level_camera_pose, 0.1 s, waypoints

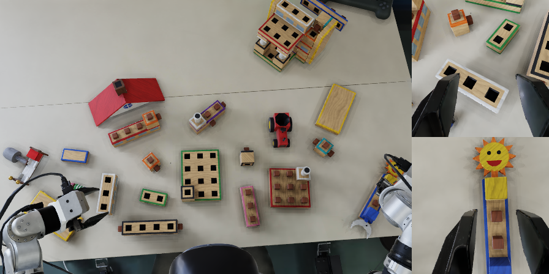R 424 886 167, 30 86 42, 78 3 -62, 36. L -236 861 131, 68 61 40, 42 11 -90, 52. Camera 950, 0 95 31, 100 0 0
R606721292530586542578503438036 L441715283568561540542511410052

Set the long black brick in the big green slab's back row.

R606721292531586541579502438037 L446717277571568517519504402052
